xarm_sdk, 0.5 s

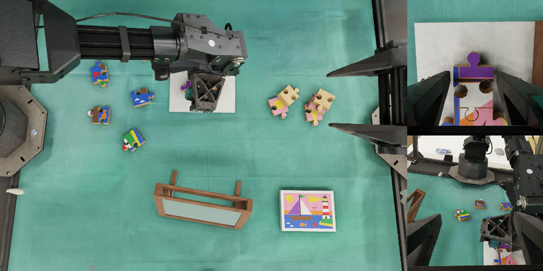R -3 -177 269, -2 100 -5, 99 3 16, 65. L 105 42 22, 1 39 -92, 100 0 1, 41. Camera -133 8 664, 19 1 -98, 1 -100 0
right.set_servo_cartesian([-2.6, -176.8, 268.7, 105.8, -80.3, 165.5])
right.set_gripper_position(850)
left.set_servo_cartesian([104.7, 41.6, 21.7, 179.5, -22.7, 90.0])
left.set_gripper_position(533)

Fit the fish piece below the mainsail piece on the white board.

right.set_servo_cartesian([-2.5, -176.7, 268.6, 105.8, -80.3, 165.4])
left.set_servo_cartesian([93.3, 76.9, 47.5, 179.4, -21.5, 90.1])
left.set_gripper_position(577)
